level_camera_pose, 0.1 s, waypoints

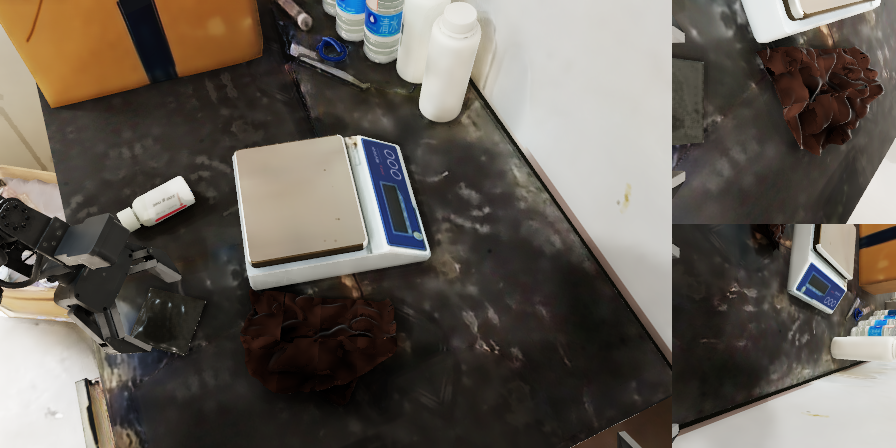R 319 607 134, -28 57 77, 94 -1 35, 107. L -213 702 271, 64 75 -17, -24 -1 -97, 89. Camera 742, 0 87 49, 100 0 0
R580652284472557577594499535107 L447675318564575483476499403089

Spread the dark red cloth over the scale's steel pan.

L449669314565576493478510403089
